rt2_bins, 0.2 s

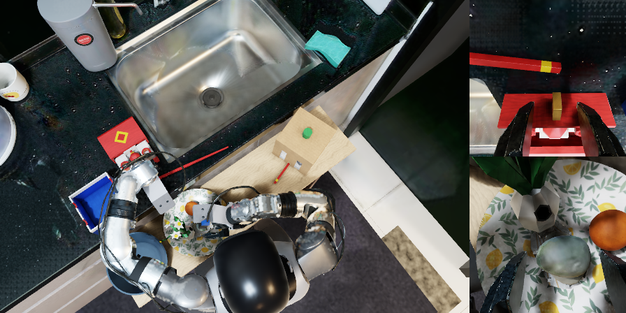R 186 75 -60, 16 71 -68, 97 -23 -1, 64. L 355 182 32, 34 11 -94, -27 96 1, 37. Camera 4 45 1070, 29 -10 -95, -33 -95 0

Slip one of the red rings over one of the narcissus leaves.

0 126 121 139 128 128 128 25 131 125 146 129 124 127 132
